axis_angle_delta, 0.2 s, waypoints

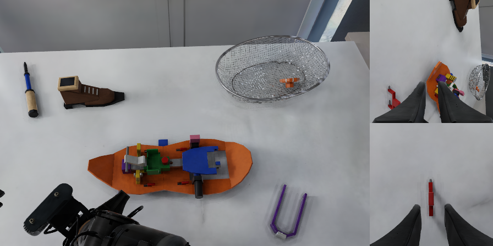R 230 167 80, 29 40 -87, 82 -58 0, 26. L 263 297 172, 65 -37 -67, 58 -33 74, 15. Camera 83 -6 643, 56 -2 -83, -3 -100 0

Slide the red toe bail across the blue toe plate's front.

right position: 0.1 0.2 -0.8; rotation: 0.35 0.85 -0.39 0.2; gripper: 2.5
left position: 0.0 0.0 0.0; gripper: 1.5
